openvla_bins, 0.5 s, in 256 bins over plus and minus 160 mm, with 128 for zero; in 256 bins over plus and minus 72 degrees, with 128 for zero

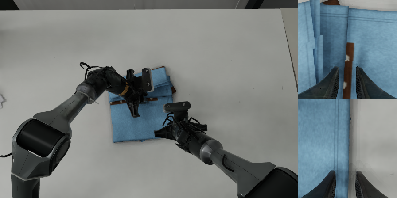R 95 96 876, -5 -2 100, 99 -11 5, 23. L -16 -3 907, 50 25 83, 12 93 -35, 21. Camera 891, 0 -33 -94

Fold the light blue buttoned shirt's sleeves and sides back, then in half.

127 130 134 128 128 128 61 128 129 135 128 128 128 54
